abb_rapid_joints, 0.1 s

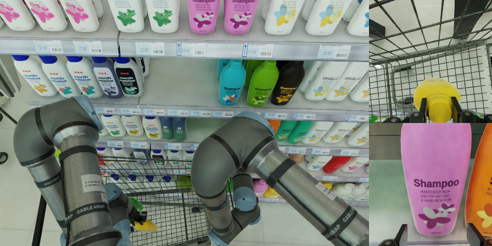R joints -47 -185 -105 80 51 20, 589 -175 -256, 92 -1 -38, -1 -100 0, 76. L joints -66 -183 -126 26 84 -158, 268 248 -447, -15 -18 -97, -6 98 -18, 33. Camera 72 1 749, 52 5 -85, 5 -100 -2
T_ROB_R: MoveAbsJ [-47.4,-184.7,-105.0,80.2,50.9,19.5], vmax, fine, tool0;
T_ROB_R: g_MoveTo 75.5;
T_ROB_L: MoveAbsJ [-65.9,-182.7,-125.5,26.2,83.8,-158.4], vmax, fine, tool0;
T_ROB_L: g_MoveTo 33.1;

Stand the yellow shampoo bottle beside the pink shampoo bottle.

T_ROB_R: MoveAbsJ [-45.8,-183.9,-108.2,82.1,49.6,20.6], vmax, fine, tool0;
T_ROB_R: g_MoveTo 75.7;
T_ROB_L: MoveAbsJ [-65.8,-179.8,-128.1,26.1,83.9,-158.3], vmax, fine, tool0;
T_ROB_L: g_MoveTo 0.0;
